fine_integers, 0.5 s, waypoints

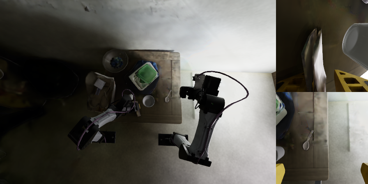R 280 -304 303, 46 0 -89, -1 -100 0, 94. L 218 8 24, 18 -63 -76, 22 -73 65, 27. Camera 59 -27 1050, 26 3 -96, 4 -100 -2
27981,-30447,30284,-30506,126,-7456,9440,21793,804,2371,24088,3466,1224,2659

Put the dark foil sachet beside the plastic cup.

27972,-30442,30290,-30506,120,-7454,9440,21651,207,2277,24034,3410,1099,2778
